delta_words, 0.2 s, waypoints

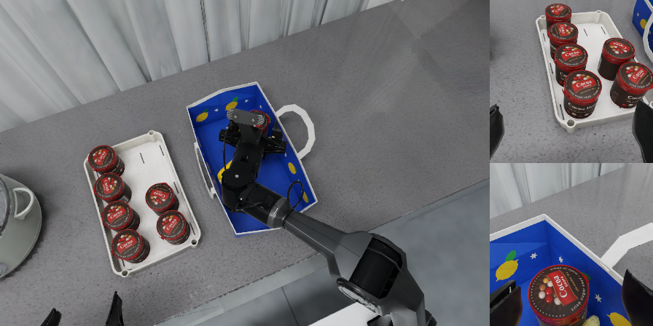R 25 661 402, 21 42 88, 97 0 -23, 70. L -264 588 5, -15 53 84, 98 1 17, 91. Camera 793, -1 91 41, 100 1 0

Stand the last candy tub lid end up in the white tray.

R left 3 down 1 away 5 tipaway 0 close 1 L right 0 tipaway 0 open 1
